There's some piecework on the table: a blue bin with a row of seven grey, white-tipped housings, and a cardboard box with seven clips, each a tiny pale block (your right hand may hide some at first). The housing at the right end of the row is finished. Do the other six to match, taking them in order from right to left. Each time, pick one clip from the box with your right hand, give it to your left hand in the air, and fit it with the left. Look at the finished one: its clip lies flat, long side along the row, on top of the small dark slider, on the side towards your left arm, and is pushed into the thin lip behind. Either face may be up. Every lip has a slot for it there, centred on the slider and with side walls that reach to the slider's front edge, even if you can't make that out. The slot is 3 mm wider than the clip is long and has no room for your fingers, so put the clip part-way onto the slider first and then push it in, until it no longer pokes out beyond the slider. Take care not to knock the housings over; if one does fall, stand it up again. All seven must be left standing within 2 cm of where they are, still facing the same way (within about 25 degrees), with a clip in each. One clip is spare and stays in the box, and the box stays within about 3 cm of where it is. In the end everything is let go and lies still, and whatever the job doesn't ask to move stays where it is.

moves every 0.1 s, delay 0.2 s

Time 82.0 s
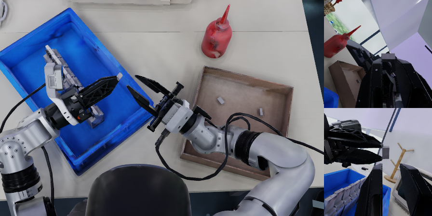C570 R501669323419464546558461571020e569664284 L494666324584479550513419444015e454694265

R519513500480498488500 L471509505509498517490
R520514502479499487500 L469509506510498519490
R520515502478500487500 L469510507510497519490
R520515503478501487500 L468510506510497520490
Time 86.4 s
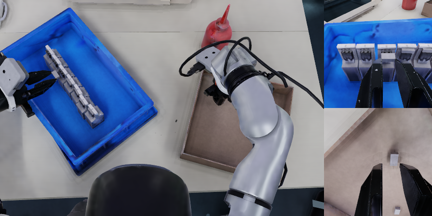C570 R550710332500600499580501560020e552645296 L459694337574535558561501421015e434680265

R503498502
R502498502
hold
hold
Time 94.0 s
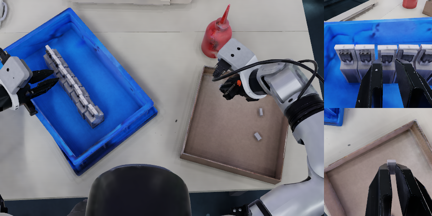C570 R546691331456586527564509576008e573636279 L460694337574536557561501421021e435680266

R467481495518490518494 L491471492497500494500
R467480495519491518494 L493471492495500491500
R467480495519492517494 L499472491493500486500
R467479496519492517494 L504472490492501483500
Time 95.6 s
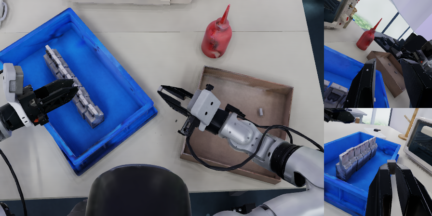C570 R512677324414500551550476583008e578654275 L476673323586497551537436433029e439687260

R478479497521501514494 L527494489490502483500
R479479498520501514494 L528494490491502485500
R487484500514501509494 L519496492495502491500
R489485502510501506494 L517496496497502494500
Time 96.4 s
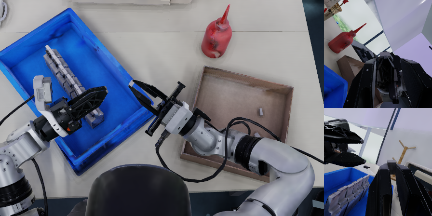C570 R499670324420463547559463572008e569667283 L490670320582480553516418445029e454696259

R493489503 L509496503
R493489503 L510496504
R494490502 L509497501
R497491501 L508498501
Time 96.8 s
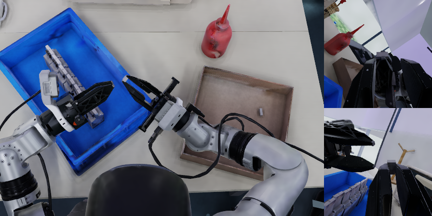C570 R496669325420462546559461571008e567668285 L492668322582479553514417445029e455695262

R499492501 L508498501
R499492500 L507498501
R499491500 L506499499
R499492500 L505500498
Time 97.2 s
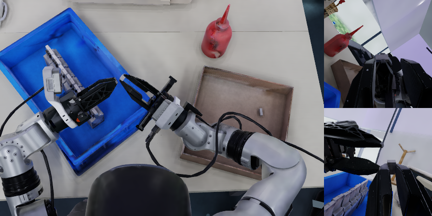C570 R495668325420462546559461571008e566668285 L494667324583479552513417445029e456695263

R499493500 L505500498
R500496500 L505499497
R500498500 L505499497
L503499498
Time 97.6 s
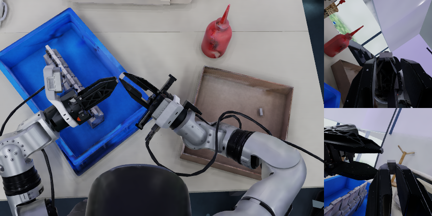C570 R495667326420460546560462571008e566668285 L494667324583479552513417446029e456695264

L502499498
hold
hold
hold
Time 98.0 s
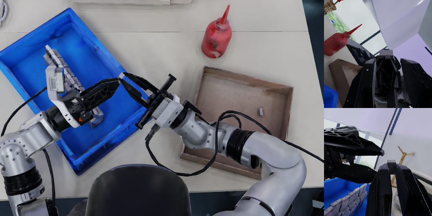C570 R495666326420460545560462571008e566668285 L495667324583479551512417446029e457695264

hold
L500500501
L500500503
L501501504
L501500504
L501501504
L501501503
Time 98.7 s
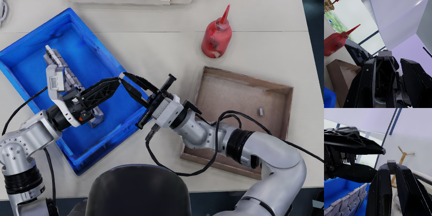C570 R495666326420460545560462571008e566668285 L495667324583477551510417446029e457695264

L500501503
L500501503
L500501502
L500501502
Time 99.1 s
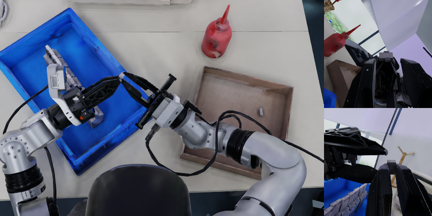C570 R495666326420460545560462571008e566668285 L495667324583477551510417446029e457695265

L500501501500499501483
L500501501500499501483
L500500501500499501490
hold
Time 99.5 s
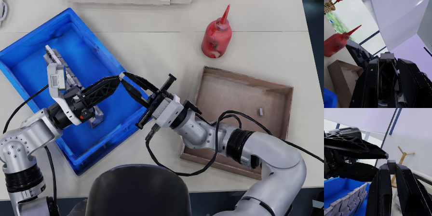C570 R495666326420460545560462571008e566668285 L495667325583478551511417446019e457695265

hold
hold
hold
hold
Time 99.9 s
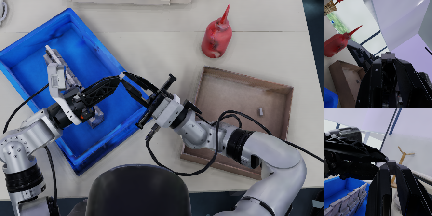C570 R495666326420460545560462571008e566668285 L495667325583479552512417446015e457695265

hold
L500500499500500500507
L500500499501500500514
L500500499501501499508
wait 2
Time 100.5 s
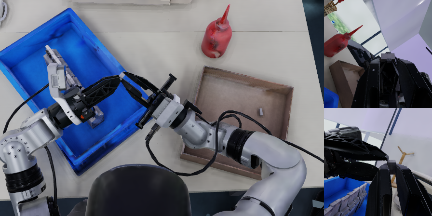C570 R495666326421460546560462570008e566668285 L495667325583478551512417445022e457695265

hold
hold
hold
L500500501
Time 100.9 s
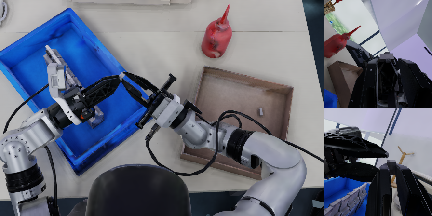C570 R495666326420460546560462571008e566668285 L495667325583478551511417445023e457695265

hold
hold
hold
hold
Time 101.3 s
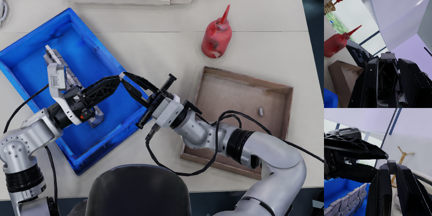C570 R495666326420460545560462571008e566668285 L495667325583478551511417445023e457695265

hold
L501499500500500500488
L501500500500500500488
L501499499500500500494
L500499499
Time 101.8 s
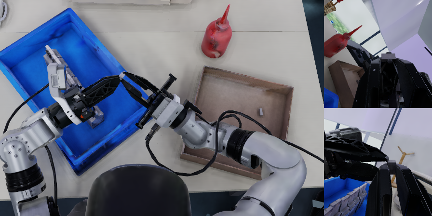C570 R495666326420460546560462570008e566668285 L495667325583478551512417446017e457695265

L500499499
L500499499
L500500499
L500500500
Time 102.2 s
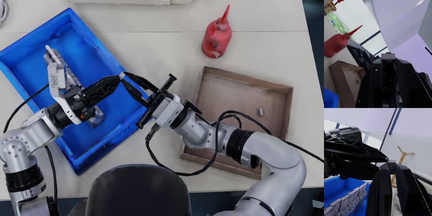C570 R495666326421460546560462570008e566668285 L495667325583479551512417446015e457695265

hold
hold
R500500499500500500514 L500500500500500500492
R500500499500500500514 L500500500500500500492
R500500500500500500510 L500500500500500500493
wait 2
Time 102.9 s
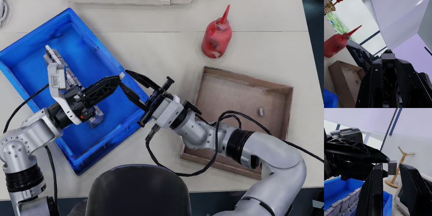C570 R495666325420460545560462571019e566668285 L496667325583478551512417445015e457695265

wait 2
R501500500
R505502498
R509504495
R514507491498499499500 L495502501501500502490
R518508488496498497500 L490503502501500503490
R521509487490497493500 L481505505503499507490
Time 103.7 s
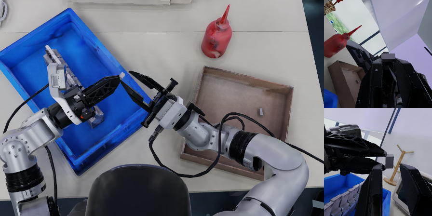C570 R498668325421461547560462570020e568667284 L495667325583478551512417445015e456695265

R522510488485496490500 L475505506505499509490
R523510491480497489500 L470506507508499514490
R523511493479497489500 L468507508509499516490
R522512493478498489500 L468507508510499518490
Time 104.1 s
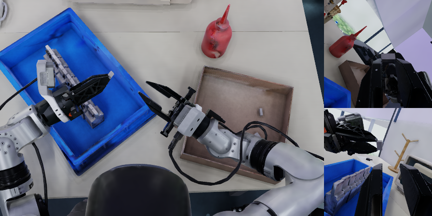C570 R506671322416475548554463576020e575661278 L489668326585483550519421441015e450692266

R524513494479499489500 L468506508511498519490
R524513494478500489500 L468507508511498519490
R525513495478501488500 L466506509512498520490
R525513495478501488500 L466508509511498520490
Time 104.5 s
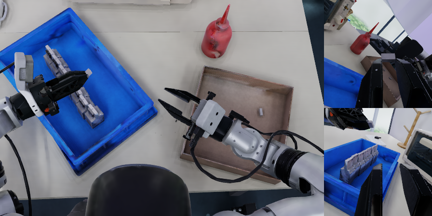C570 R515675320413500550548473584020e580651271 L478671328587497549535435433015e440685266

R525514495478501488500 L465507509511498520490
R526515495478503488500 L465505509512498520490
R526515495478504488500 L464505509512498520490
R527513495479504488500 L464505509513498520490
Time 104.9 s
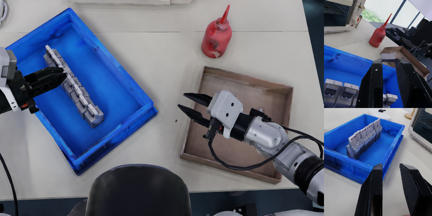C570 R525678318416526548546486588020e582643263 L468673330586511550548453426015e433678266

R527512496480504487500 L464506509513498521490
R529512496481506487500 L464508510513498521490
R530513497481507486500 L465511510512498521490
R530512497481508486500 L470515509511498518490
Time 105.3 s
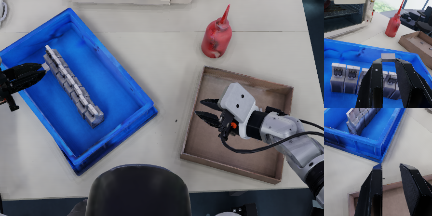C570 R534682317424549542548499588020e582640258 L457676333582523552557476421015e430674266

R530511497482508486500 L474518508509498516490
R530511497482508486500 L485521507507498511490
R531511497483508485500 L493525507505499508490
R532511497484509484500 L501526508503499504490
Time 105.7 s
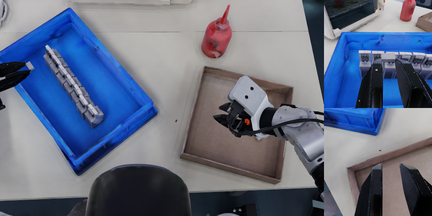C570 R544686315437569535556509583020e582639258 L449682336576532556560496420015e430673267

R533510497484510483500 L503526510502498503490
R533510498485510483500 L508517512502498502490
R533510498485510483500 L510510513501499502490
R533512498487511483500 L508503512
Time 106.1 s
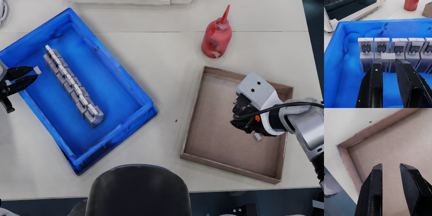C570 R553690314454585525565513575020e581638261 L451692338575534556560499420015e433676269

R533513498487511482500 L505501510
R531516497487511482500 L502500507
R529517497488511481500e495509520 L501499505
R524521498489511482500e494512521 L498498504
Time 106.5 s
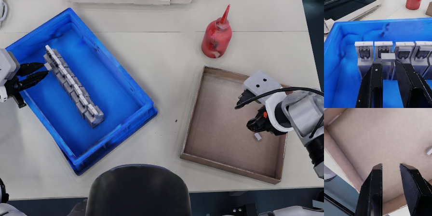C570 R563694313474596513575511566020e580639267 L455694342575534556560500420015e436677272

R518519502492510483500 L497498502
R512511505497507488500 L497497502
R508512502498505493500 L497497502
R504512501499504497500 L497497502
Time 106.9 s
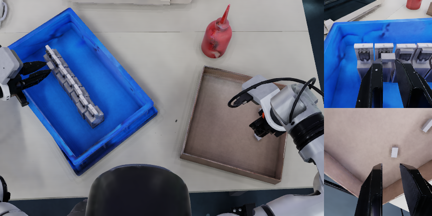C570 R569701311495600501582504557020e578642274 L456694342575535556560500420015e436677273

R501512501 L497497501
R501510502 L497497501
R501507502 L498498501
R499507503
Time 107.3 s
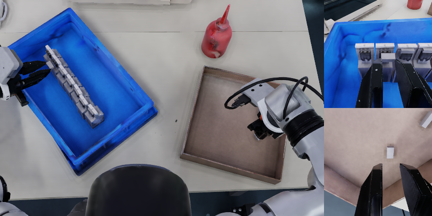C570 R571706311500600499584501554020e577644277 L456694342575535557560500420015e436677273

R499507502
R500508502
R500506502
R500504503
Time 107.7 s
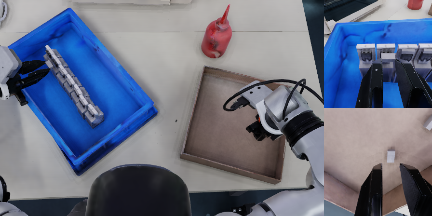C570 R571709311500600499584501554020e577646277 L456694343574535557561501420015e436677273

R500501502
R500500502
hold
hold
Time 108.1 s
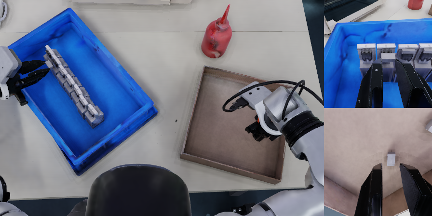C570 R571710311500600500584500554020e577647277 L455694343574535557561501421015e436677273

R500503501 L500499501
R500506501 L501499501
R500508500 L502499501
R500507501 L503500501
R500506501 L503500501
R500505501 L504501501
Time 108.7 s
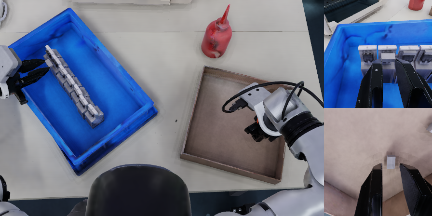C570 R571712311500600500585500553020e577648277 L455693343574535558561501421015e436677273

R500504501 L504501501
R500503501 L504501501
L504502501
L504503500
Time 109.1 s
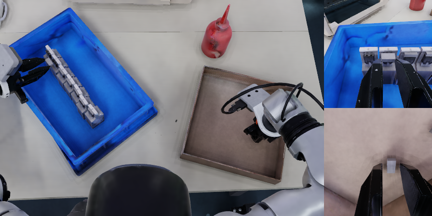C570 R571714312500600500585500553020e577648278 L456693344574535558561502421015e436676273

L504503500
L504502500
L505502500499500500508
L504502501
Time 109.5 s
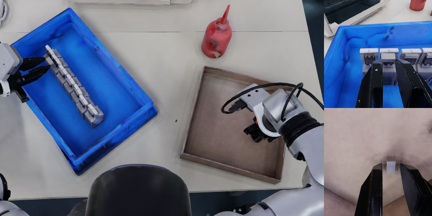C570 R571714312500600500585500553020e577649278 L456693344574535558561502421015e436676274

R499501500500500499480 L504501501
R499501500500500499480 L502503500
R501501499500500499492 L502503501
R501501499500499499494 L503502501
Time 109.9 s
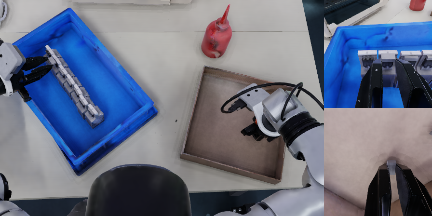C570 R571714312499600500585501553008e577649278 L457693344574535558561502421015e437677274

R501501499500499499494 L502503501
R501501499500500499494 L501502500
R502501499 L501502500
hold
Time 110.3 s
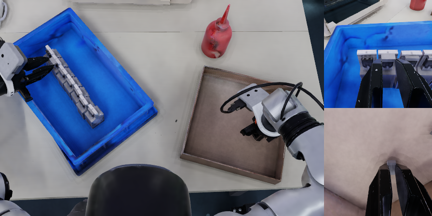C570 R571714312500600500585500553007e577649278 L457694345573535558561501421015e437677274

hold
hold
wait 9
L500500500500500500514
L500500500500500500505
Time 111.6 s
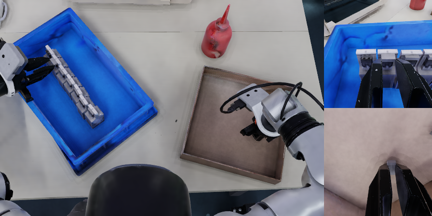C570 R571714312500600500585500553008e577649278 L458694345574535558561501421015e437677274

hold
hold
hold
hold
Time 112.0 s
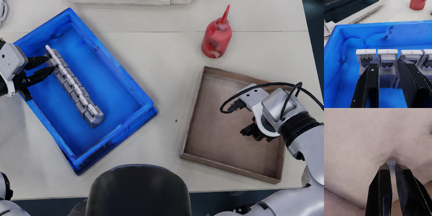C570 R571714312500600500585500553008e577649278 L458694345574535558561501421021e437677274

hold
L499500499
L498500498
L497500497
L496501496
L495499497
L496498498
L496498498
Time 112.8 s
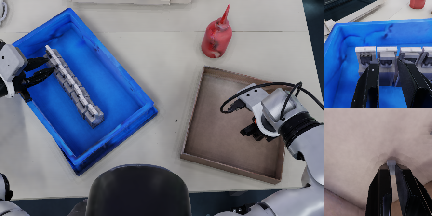C570 R571714312500600500585500553008e577649278 L457695344573536558561501421021e437677274

L497499499
L497499499
L498499499
L498499499
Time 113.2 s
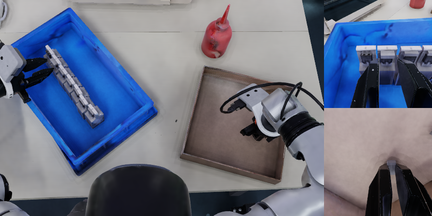C570 R571714312500600500585500553008e577649278 L457695344573536558561502421021e437677273

L498499499
L499499500
L500499500
hold
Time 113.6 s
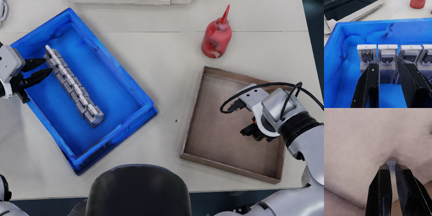C570 R571714312500600500585500553008e577649278 L456695344573535558562502421021e437677273

hold
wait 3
L500500500500500500487
R501500499 L500500500500500500487
R501499499 L501500501500500500493
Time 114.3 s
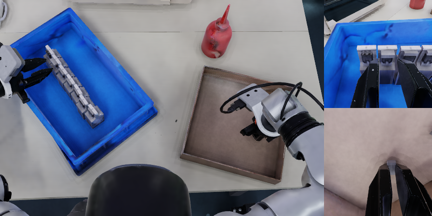C570 R571714312500600500585500553008e577649278 L456695344574535558561502421017e437677273

R501498499 L502500501
R501493499 L503500502
R502488499 L505500503
R501479499500499501494 L505500504
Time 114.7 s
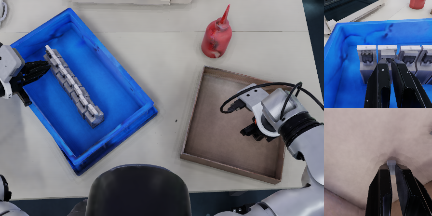C570 R571714312500600500585500553008e577648278 L456695344574535558561501421005e437677273

R501473499501498503494 L506500504
R502470499505495507494 L505501503
R501470499507493512494 L504502503
R496470500510491515494 L504502502
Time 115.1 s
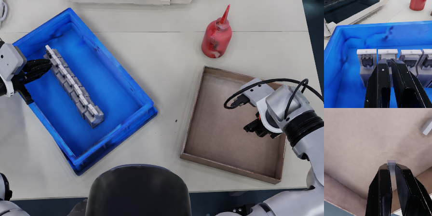C570 R570706312497600502584502554008e577645276 L457694345574535558561502421005e437677274

R491470502511489516494 L503502502
R484472502513489516494 L502502501
R478473505514488516494 L502502501
R473476505515489517494 L499501498
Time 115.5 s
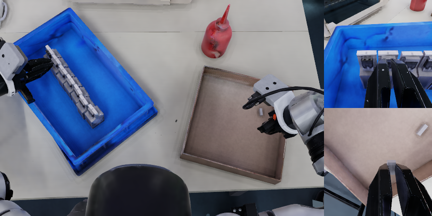C570 R570697312479597512578510562008e581640267 L458694345574535558562501421005e437677274

R469479505514489517494 L494500495
R467483505515490517494 L490495491500501500524
R466485505516490517494 L487489490501500500524
R466487505516491517494 L488479490501500498514
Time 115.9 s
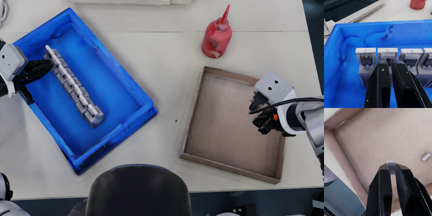C570 R562690313459588524568512573008e582639260 L457695344573536558562501421010e437677274

R466487504516492517494 L489472491500500497500
R466488504516493516494 L491468492498500494500
R466487504517493516494 L494469492496501491500
R466487504518493516494 L500472490493501486500
